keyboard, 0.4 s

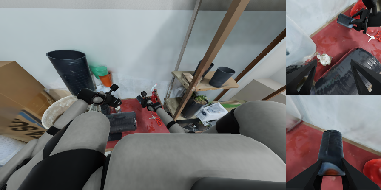R -3 620 513, -47 57 68, 83 1 56, 33. L -195 476 392, 35 80 48, 83 -3 -55, 76. Base. Camera 690, 0 72 69, 100 -1 0

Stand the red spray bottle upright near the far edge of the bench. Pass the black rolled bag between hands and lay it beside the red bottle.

R> f28 w17 e4 x6 L> a10 f28 w2 k4 q6 j3 z5
